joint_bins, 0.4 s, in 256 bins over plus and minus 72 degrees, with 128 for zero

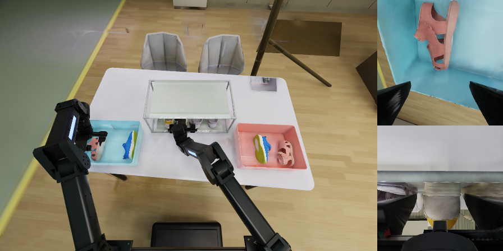R joints 33 175 120 24 30 14, 586 24 28, 86 -3 -51, 3 100 -1, 77. L joints 24 162 147 -83 -17 -165, 421 490 139, -32 22 -92, 5 -97 -25, 83. Camera 151 -1 859, 45 -1 -89, -2 -100 0

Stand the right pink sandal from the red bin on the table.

133 111 88 149 133 131 236 128 128 128 128 128 128 254
